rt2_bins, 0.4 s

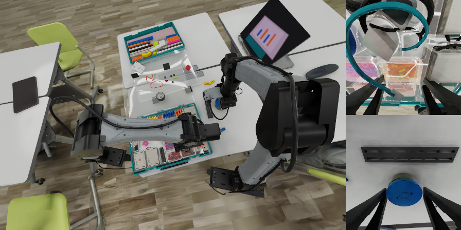R 351 -228 34, -2 -1 -100, 96 28 -2, 71. L 119 -85 28, -1 2 -100, 42 -91 -2, 70. Camera 32 -94 618, 34 15 -93, 18 -98 -10

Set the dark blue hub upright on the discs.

0 134 129 147 130 118 128 68 130 122 147 119 125 128 76
